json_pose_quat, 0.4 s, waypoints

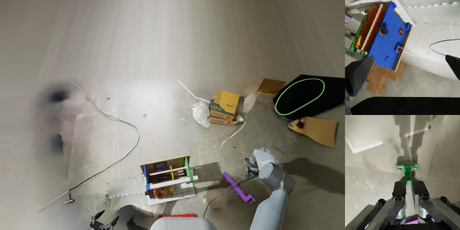R 480 -449 32, -3 -2 -100, -95 -31 3, 9. L 217 358 211, 72 -48 -50, 34 87 -36, 100. Camera 41 14 1564, 50 2 -87, 1 -100 -2
{"right": {"position": [0.480, -0.449, 0.032], "rotation": [0.018, 0.811, -0.585, -0.005], "gripper": 0.009}, "left": {"position": [0.217, 0.358, 0.211], "rotation": [0.436, 0.073, 0.863, -0.244], "gripper": 0.100}}

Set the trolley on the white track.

{"right": {"position": [0.481, -0.447, 0.032], "rotation": [0.017, 0.810, -0.586, -0.003], "gripper": 0.000}, "left": {"gripper": 0.101}}
